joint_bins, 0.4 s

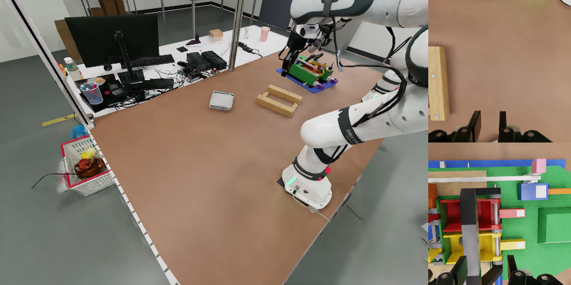R joints -20 -1 28 -126 -3 126 -71, 532 -460 240, 5 -2 -100, 99 -15 5, 48. L joints -25 -33 -4 -138 -2 106 140, 336 348 353, 0 0 -100, -23 97 0, 24. Camera -50 1170 752, 47 -48 -74, -66 -75 7

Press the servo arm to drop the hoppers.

138 152 134 154 116 123 149 24 128 128 128 128 128 128 128 69
